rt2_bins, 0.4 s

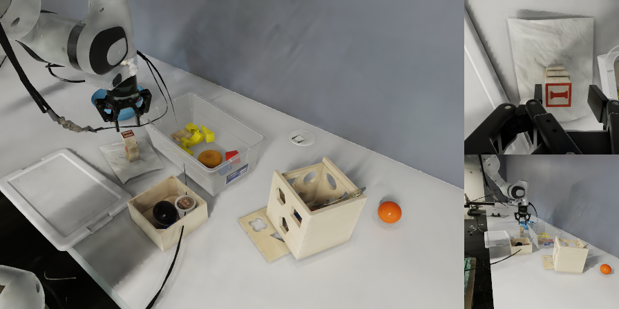R 483 317 121, 0 13 -99, 93 -36 -5, 51. Camera 89 -397 661, 58 50 -64, 65 -76 -1

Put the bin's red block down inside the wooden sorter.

0 151 87 141 123 118 113 104
